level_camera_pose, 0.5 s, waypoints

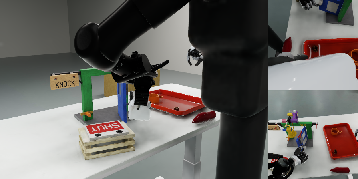R 269 176 1114, -49 76 -42, -65 0 76, 23, tips -29 106 192, -37 160 215, -42 112 160, -63 117 152, -84 123 145. L -12 301 929, -31 -1 95, -1 100 1, 20, tips 23 121 188, 24 179 198, 32 129 148, 54 134 141, 75 138 136. Camera 391, 0 25 97, 100 0 0
R567544528451576458435500576023t500500500i500500500m500500500r500500500l500500500 L497575482469499595499600501020t500500500i500500500m500500500r500500500l500500500

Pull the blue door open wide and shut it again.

R567544528451576458435500576026 L497575482469499595499600501012
